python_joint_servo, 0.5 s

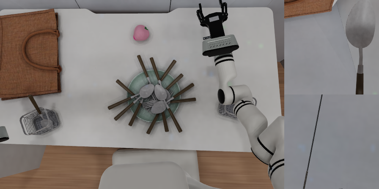R joints 40 116 -124 -22 59 -43 -18, 600 -203 180, 99 12 -5, 13 -96 24, 62. L joints 20 -48 139 116 69 -64 46, 348 519 343, 94 32 -11, -29 93 24, 12. Camera 158 -9 889, 18 6 -98, -1 -100 -6
right.servo_j([0.695, 2.033, -2.160, -0.393, 1.029, -0.743, -0.319])
right.gripper.move(0.062)
left.servo_j([0.347, -0.845, 2.432, 2.023, 1.204, -1.117, 0.809])
left.gripper.move(0.012)

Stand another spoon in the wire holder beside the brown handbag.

left.servo_j([0.606, -0.779, 2.507, 2.019, 1.628, -1.241, 0.351])
left.gripper.move(0.000)
